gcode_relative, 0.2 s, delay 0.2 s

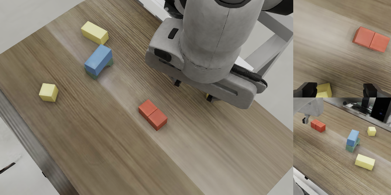R 230 188 74, -4 -4 -100, 35 -94 2, 59. Camera 470 323 558, -29 -34 -90, -75 66 -1

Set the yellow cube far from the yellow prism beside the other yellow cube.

G91 G1 X-8.9 Y2.6 Z-2.5 A1.2 B-1.4 C2.2 S59.3
